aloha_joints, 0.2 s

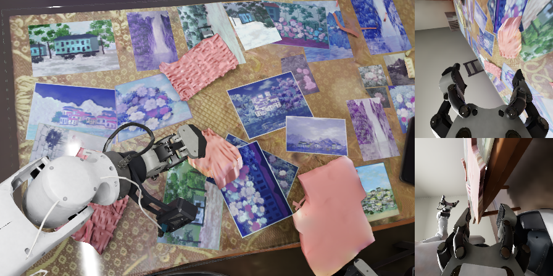R joints -147 -49 89 -94 12 -47 5, 135 -291 9, 82 47 -31, -19 -28 -94, 60. L joints 67 -28 -41 -117 139 -14 17, 351 94 149, 38 -78 -51, -22 46 -86, 103. Camera 155 185 853, 30 -18 -94, -4 -98 18
[1.174, -0.493, -0.717, -2.043, 2.433, -0.241, 0.301, 0.85, -2.560, -0.863, 1.560, -1.646, 0.204, -0.818, 0.096, 0.49]

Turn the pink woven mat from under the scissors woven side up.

[1.174, -0.493, -0.717, -2.043, 2.433, -0.241, 0.301, 0.86, -2.485, -0.852, 1.493, -1.590, 0.418, -0.860, 0.232, 0.50]
